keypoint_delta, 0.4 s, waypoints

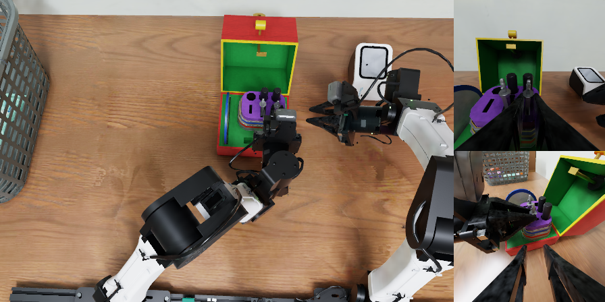R 187 764 366, -87 42 27, 30 1 95, 26. L 107 774 385, 8 5 100, 100 -1 -8, 17. Camera 893, -1 94 35, 100 1 0

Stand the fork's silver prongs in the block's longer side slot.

R499498499501503498504503506 L494491477505501499496501499
